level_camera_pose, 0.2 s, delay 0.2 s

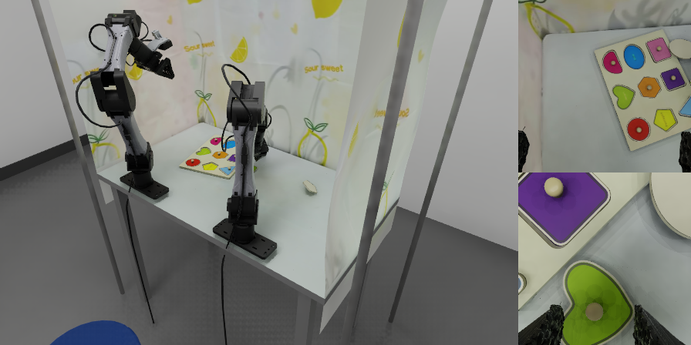R -35 742 1238, -16 91 40, 93 0 36, 44. L -343 430 1323, 45 76 48, 73 0 -68, 93. Camera 787, 0 54 84, 100 0 0
R491686559484591540593500536044 L414608581545576548573500432093

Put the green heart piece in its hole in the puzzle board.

R490690559485591539593500536044 L414608581545576548573500432094
